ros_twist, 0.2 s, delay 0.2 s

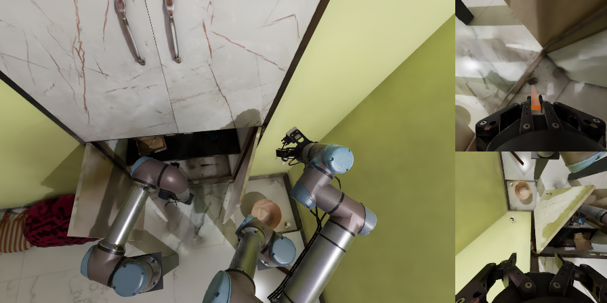R 380 -366 613, 49 1 -87, -2 100 0, 87. L 594 196 -239, 28 7 -96, 74 62 26, 20. Camera 75 6 1399, 38 -14 -92, -16 -98 9

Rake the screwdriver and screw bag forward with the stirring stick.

right_twist: {linear: {x: 0.000, y: 0.000, z: 0.000}, angular: {x: 0.00, y: 0.00, z: 0.00}}
right_gripper: {position: 0.087}
left_twist: {linear: {x: -0.003, y: 0.003, z: -0.001}, angular: {x: 0.01, y: 0.01, z: -0.02}}
left_gripper: {position: 0.000}
